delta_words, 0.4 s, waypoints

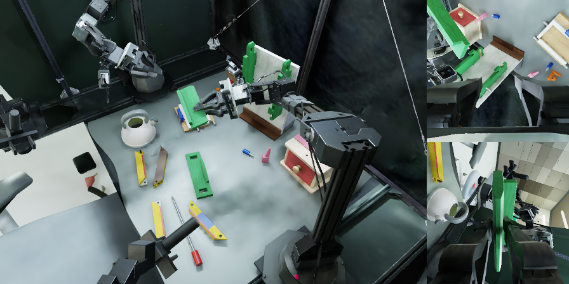R -48 539 583, -97 23 -4, -21 -94 -28, 10. L -176 506 709, 79 62 -3, -49 65 59, 40. Camera 794, -1 76 65, 100 1 0

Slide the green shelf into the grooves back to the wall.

R down 2 away 2 tipaway 0 close 10 L right 15 up 5 near 39 tipnear 7 ccw 3 tipright 23 open 7
